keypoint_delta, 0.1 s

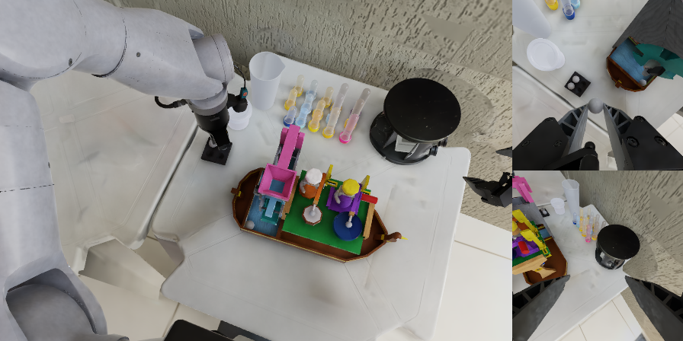R 431 610 268, -25 79 57, 81 -16 57, 82. L -93 716 379, 0 100 -1, 37 -1 -93, 22. Camera 897, 0 92 39, 100 0 0

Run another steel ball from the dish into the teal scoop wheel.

R500500500496501498504499503 L525452474492501521509500481
